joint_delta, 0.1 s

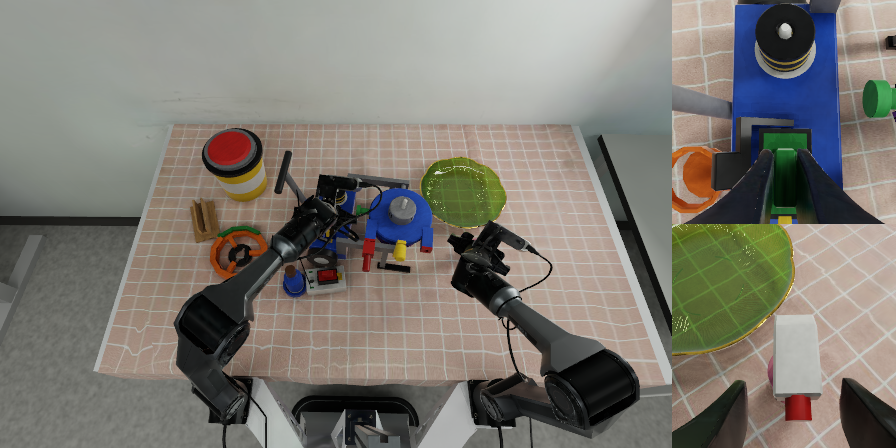R joints 26 82 -43 -59 46 101, 331 -296 129, 58 -41 -71, -59 -81 -1, 50. L joints -34 102 -87 16 51 -33, 397 73 166, 48 -7 -87, -16 -99 -1, 11. Camera -42 36 947, 47 2 -88, 1 -100 -2

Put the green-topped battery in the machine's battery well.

R500500500500500500499 L500499511505482489489
